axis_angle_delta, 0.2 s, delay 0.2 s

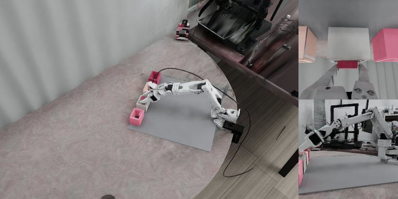R 372 53 66, 80 8 -59, -9 100 1, 30. Camera 63 832 1040, 22 -61 -76, -94 -33 0

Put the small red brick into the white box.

position: 0.1 -0.3 0.1; rotation: -0.85 -0.37 -0.36 0.3; gripper: 1.9
